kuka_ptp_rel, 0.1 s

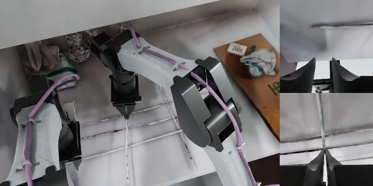R joints 20 132 109 -69 -1 39, 379 -10 35, -3 1 -100, -32 -95 0, 3. L joints -1 102 71 -60 0 9, 281 174 63, 0 0 -100, -19 -98 0, 29. Camera 39 80 750, 47 -18 -86, -36 -93 0

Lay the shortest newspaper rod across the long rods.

R: PTP_REL {A1 0.40, A2 0.40, A3 -0.78, A4 0.98, A5 -0.03, A6 -0.46}
R: GRIP(0.0)
L: GRIP(29.0)
